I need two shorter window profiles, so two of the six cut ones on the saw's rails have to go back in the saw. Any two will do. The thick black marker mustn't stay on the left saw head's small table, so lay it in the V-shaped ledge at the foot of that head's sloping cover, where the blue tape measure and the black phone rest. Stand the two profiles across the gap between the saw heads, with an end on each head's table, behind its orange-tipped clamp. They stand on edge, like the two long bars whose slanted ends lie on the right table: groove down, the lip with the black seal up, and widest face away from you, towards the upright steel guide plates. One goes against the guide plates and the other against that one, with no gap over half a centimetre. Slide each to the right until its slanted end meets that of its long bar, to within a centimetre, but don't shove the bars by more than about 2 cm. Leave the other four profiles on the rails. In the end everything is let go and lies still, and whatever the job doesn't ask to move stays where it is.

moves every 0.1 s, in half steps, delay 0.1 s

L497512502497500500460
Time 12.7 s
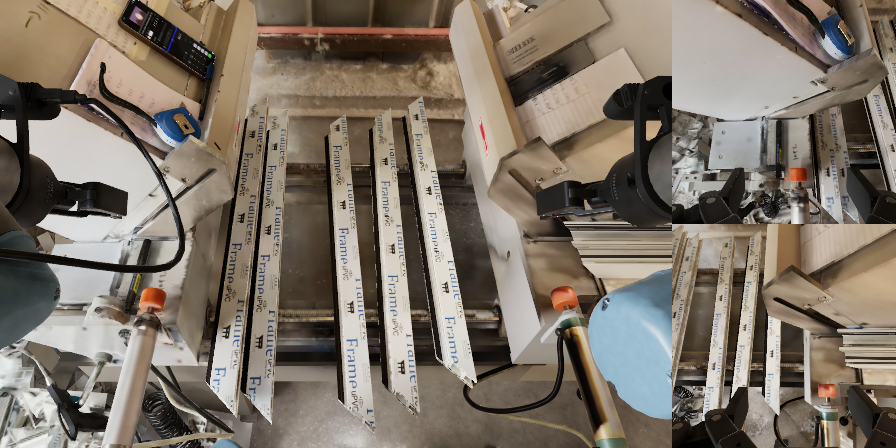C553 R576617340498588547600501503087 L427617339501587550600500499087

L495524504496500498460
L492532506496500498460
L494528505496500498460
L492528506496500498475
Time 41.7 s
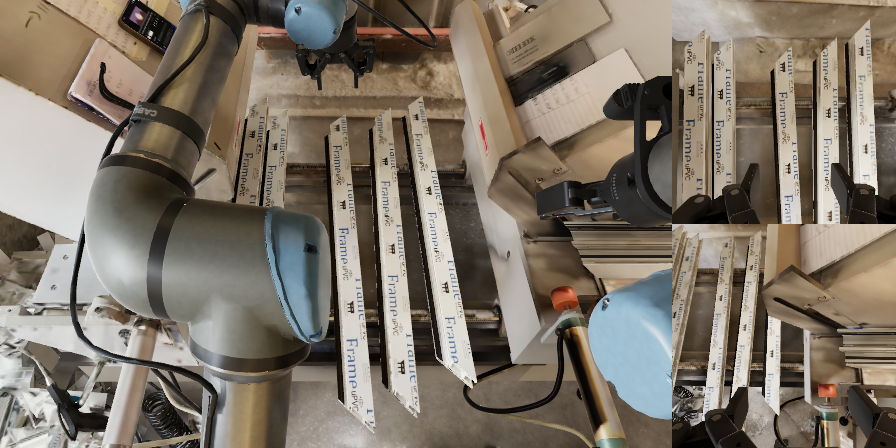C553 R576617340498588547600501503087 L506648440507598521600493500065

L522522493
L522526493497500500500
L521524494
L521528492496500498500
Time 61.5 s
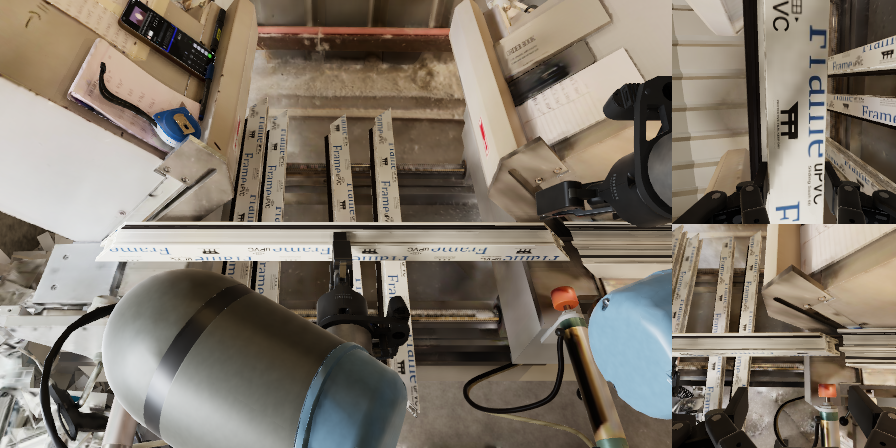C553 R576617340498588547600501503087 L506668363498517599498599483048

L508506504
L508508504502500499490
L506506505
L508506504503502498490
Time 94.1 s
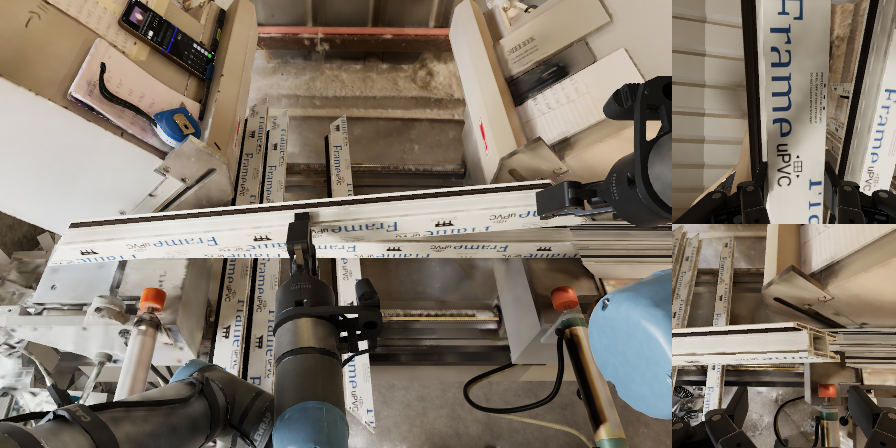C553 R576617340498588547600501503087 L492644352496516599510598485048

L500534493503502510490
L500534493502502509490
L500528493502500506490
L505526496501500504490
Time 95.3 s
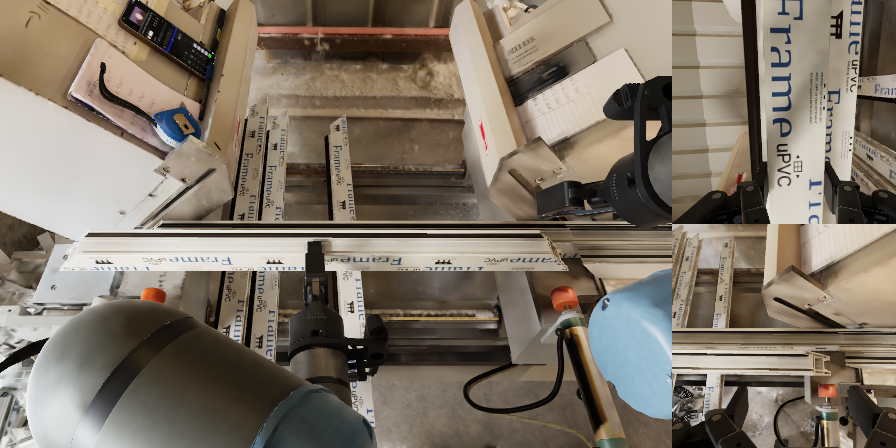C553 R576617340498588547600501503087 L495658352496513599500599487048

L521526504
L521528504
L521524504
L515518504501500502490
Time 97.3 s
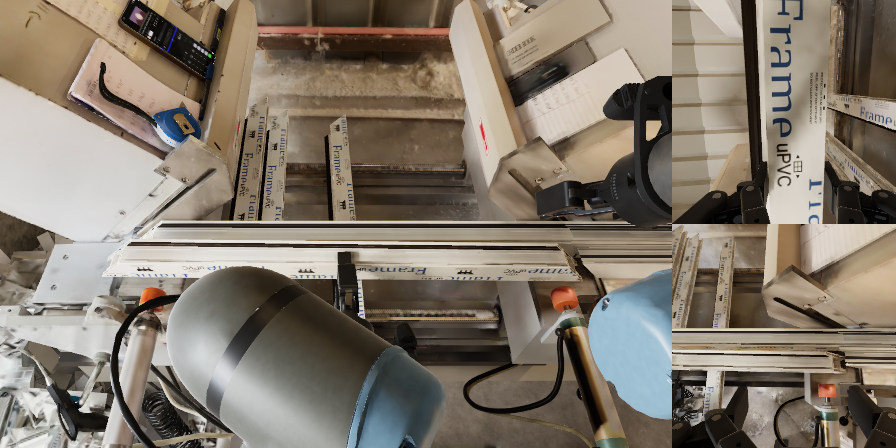C553 R576617340498588547600501503087 L507669355496510599499599490048

L507506500
L506506501
L506506501
L506504501
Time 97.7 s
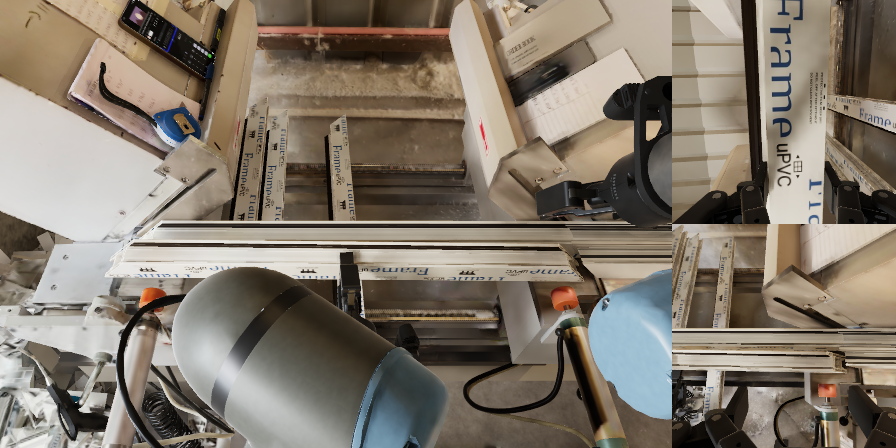C553 R576617340498588547600501503087 L508670355496510599499599490048

L506504501
L506504501
L506506501
L506506501
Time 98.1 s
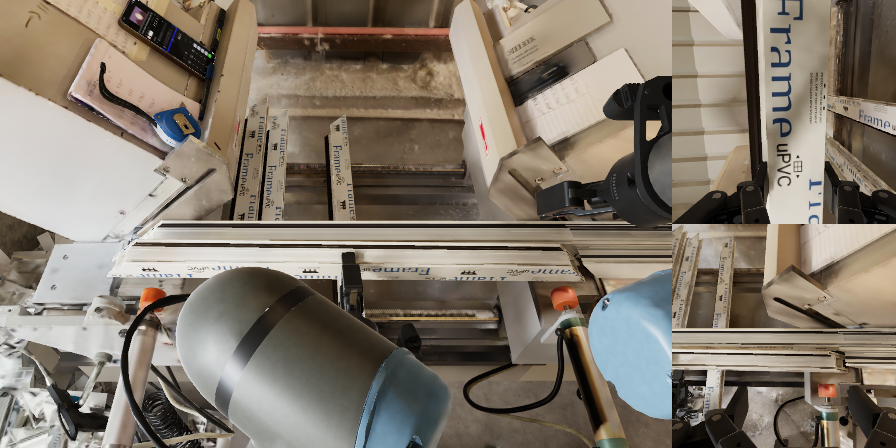C553 R576617340498588547600501503087 L509670355496510599499599490048

L504506499502500499490
L504504499
L504502499
hold
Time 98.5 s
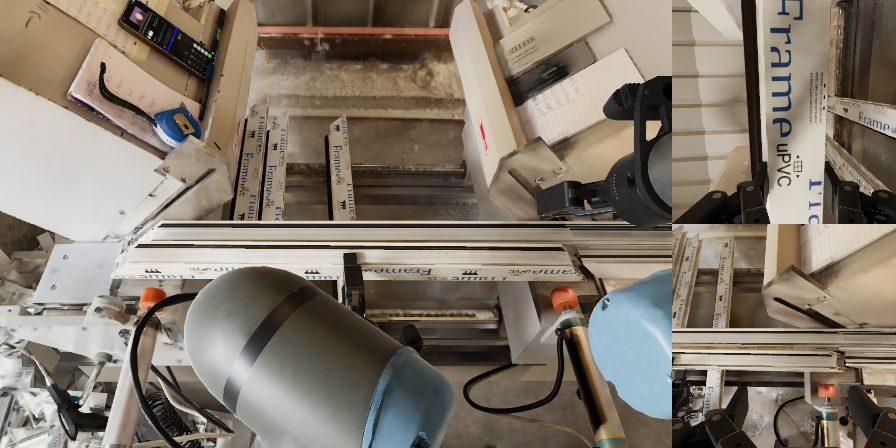C553 R576617340498588547600501503087 L509671355496509599500600491048

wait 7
L503502500
L504502502
L507502502
L504502502
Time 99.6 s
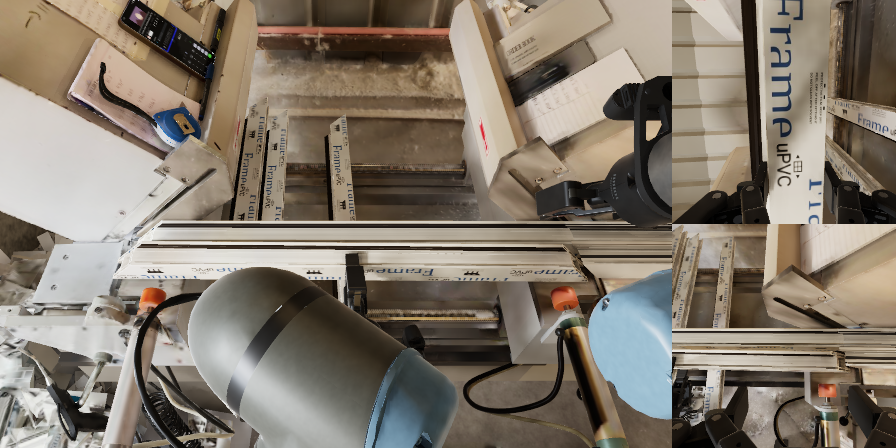C553 R576617340498588547600501503087 L510671356496510599500600490048

L506502501
L504502502
L504500502
L504502502
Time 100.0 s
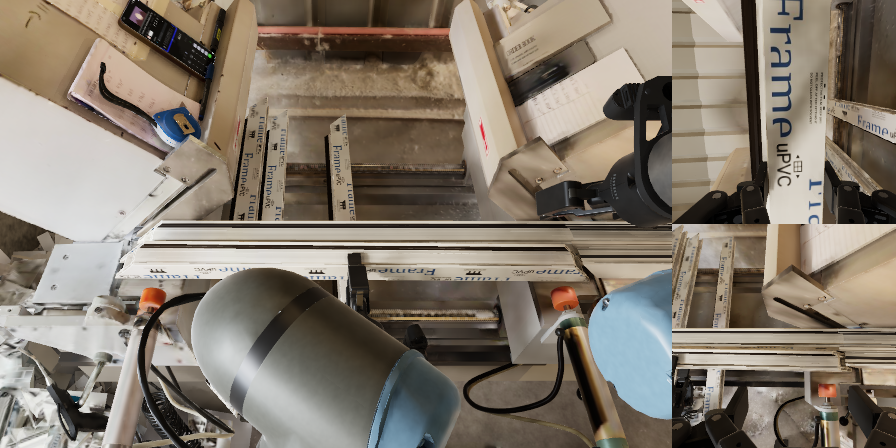C553 R576617340498588547600501503087 L511672356496510599500600490048

L504502502
L507502502
L504502502
L504502502
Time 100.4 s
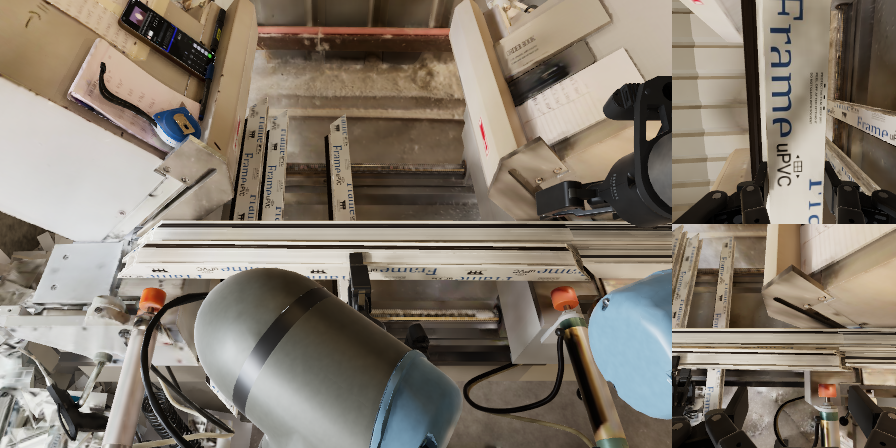C553 R576617340498588547600501503087 L512672356496510599500600490048

L503502500
L504500502
L506500501
L505502504
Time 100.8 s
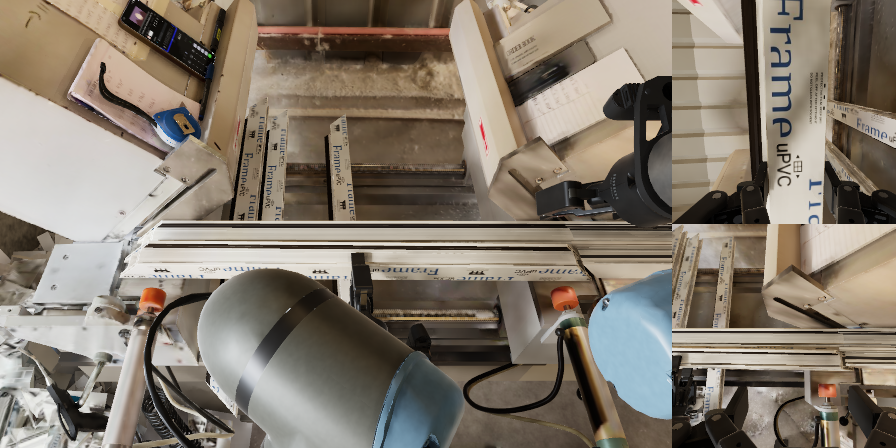C553 R576617340498588547600501503087 L513672356496510599500600490048

L506502501
L504502502
L504502502500498500490
L504502502
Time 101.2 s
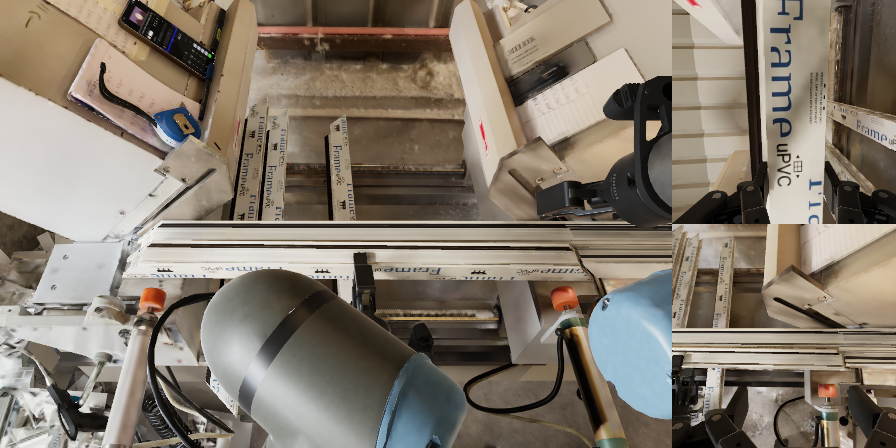C553 R576617340498588547600501503087 L513673357496510599500600490048

L506502501
L506502501
L504502502
L502502503
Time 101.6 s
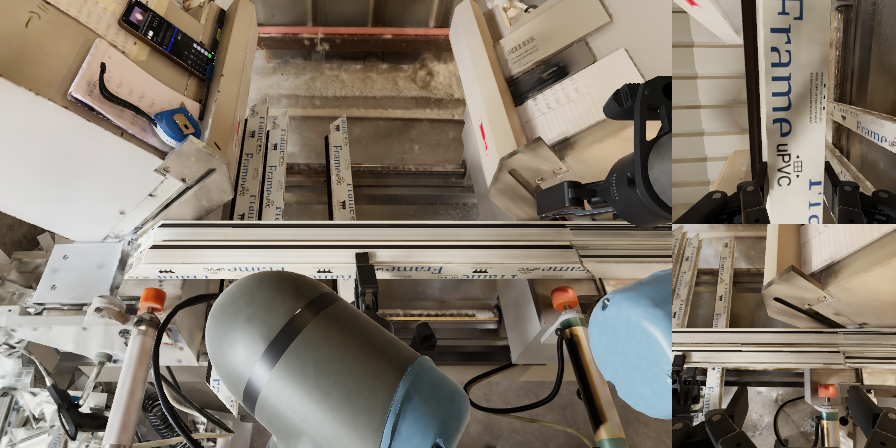C553 R576617340498588547600501503087 L514673357495509599500600491048

L500500500
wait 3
L501500502
L501498502
L502498503
hold
hold
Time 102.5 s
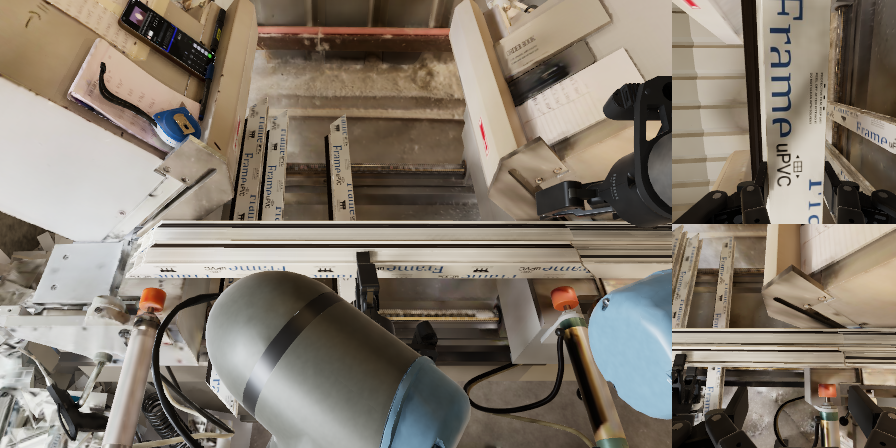C553 R576617340498588547600501503087 L515673357495510599500600490047

L500498503
hold
hold
L500498503
hold
L500498503
L500500500
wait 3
L500500500500500500517
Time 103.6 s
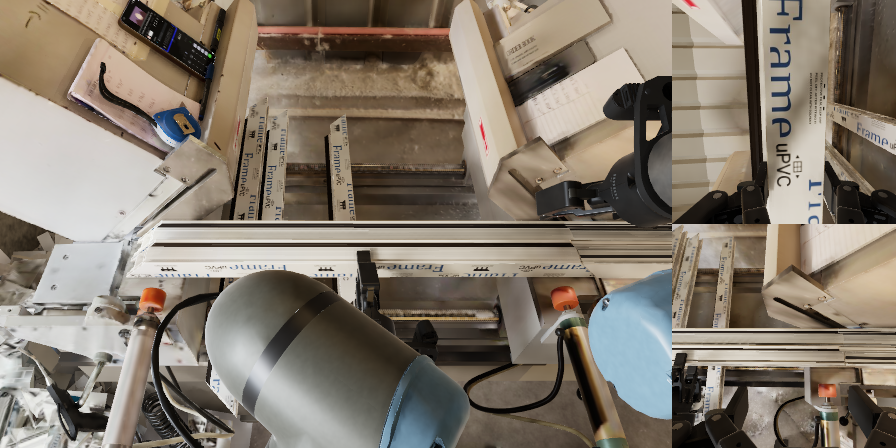C553 R576617340498588547600501503087 L515673358496510599500600490047

L500500500500500500517
L500500500500500500517
L500500500500500500512
hold
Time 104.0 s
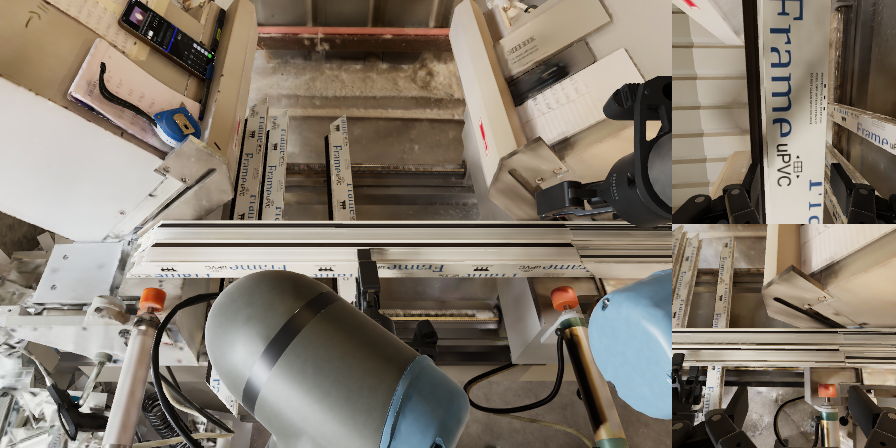C553 R576617340498588547600501503087 L515673358496510599500600490064

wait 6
L499498488
L499496478497502500500
L499494468
L499494468496504501500
L500494467
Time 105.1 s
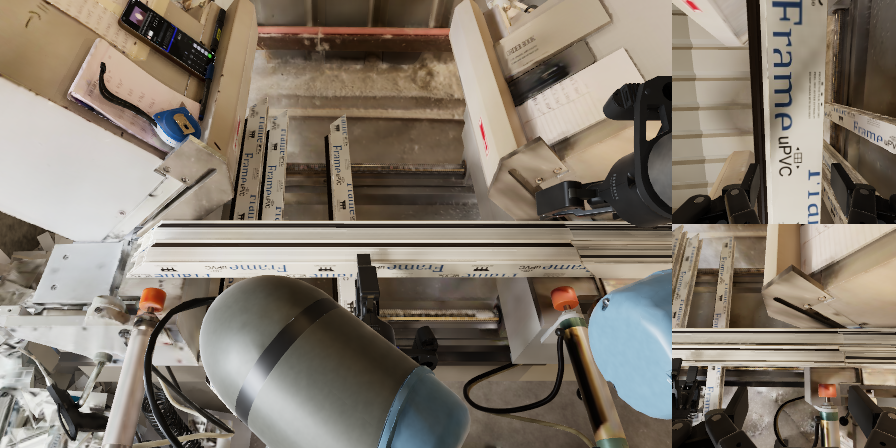C553 R576617340498588547600501503087 L515672353497511599500599489065

L499494476497504500500
L499464476492504499500
L495434474484506499500
L492398473477506500500
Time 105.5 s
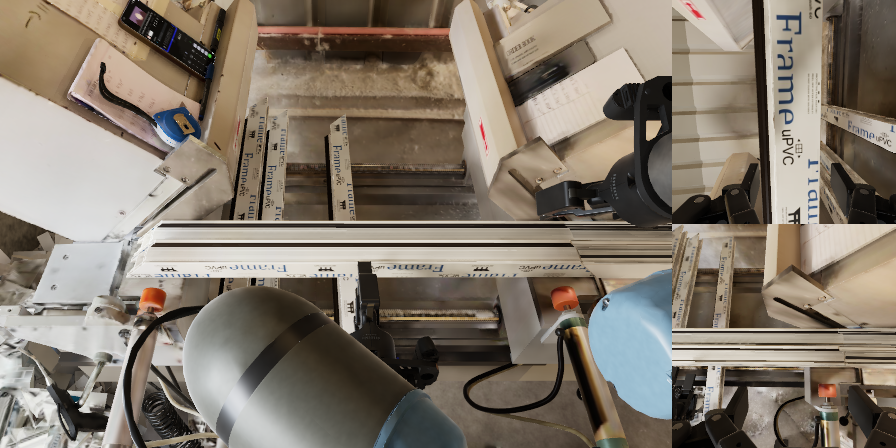C553 R576617340498588547600501503087 L514667349499517599499599483065

L493392480476506501500
L496426491484504499500
L498468497
hold
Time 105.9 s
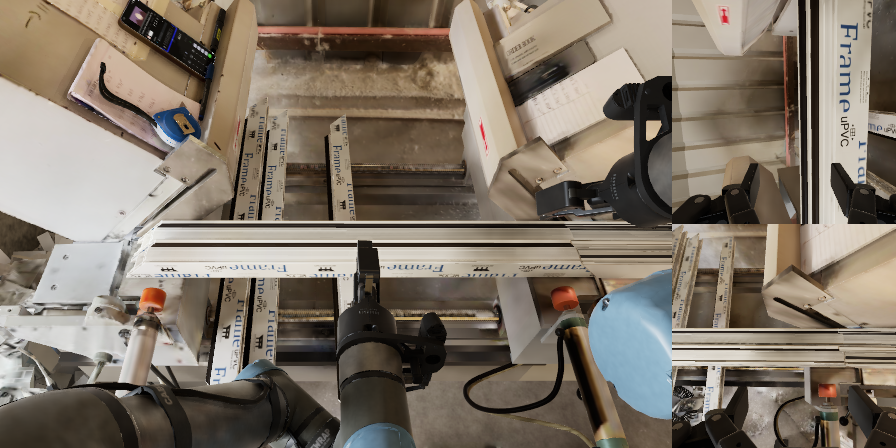C553 R576617340498588547600501503087 L514653346502527596498596473065

hold
hold
hold
hold
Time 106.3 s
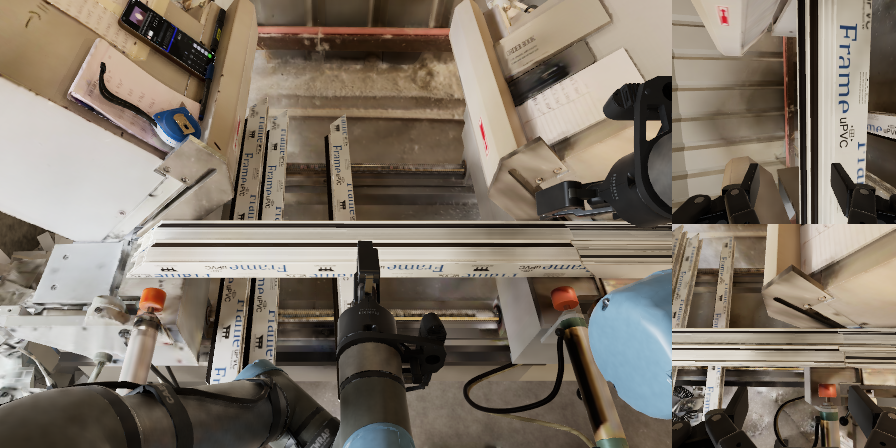C553 R576617340498588547600501503087 L514653346502527596498596473065

hold
hold
hold
hold
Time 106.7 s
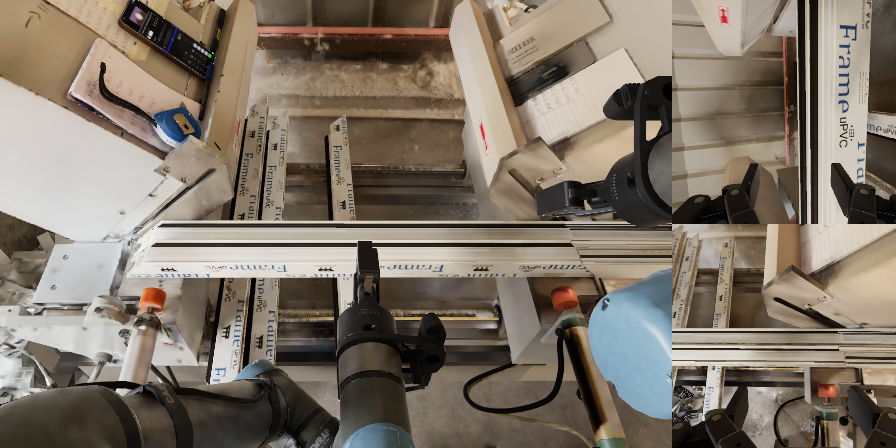C553 R576617340498588547600501503087 L514653346502527596498596473065

hold
hold
hold
hold
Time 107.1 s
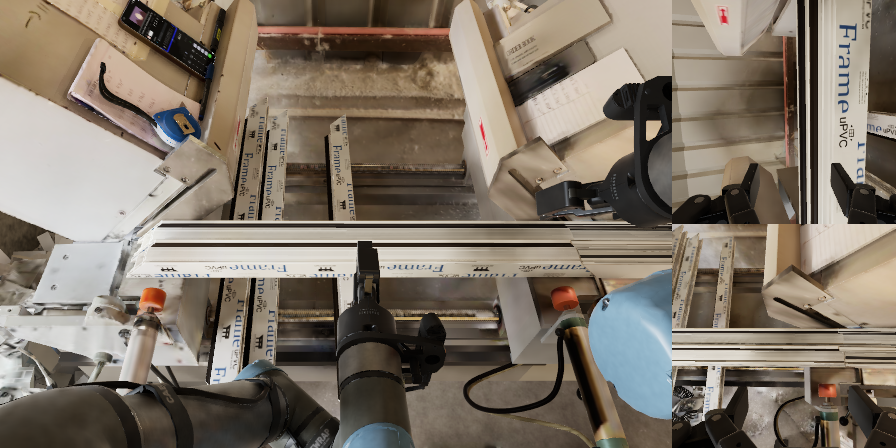C553 R576617340498588547600501503087 L514653346502527596498596473065

done
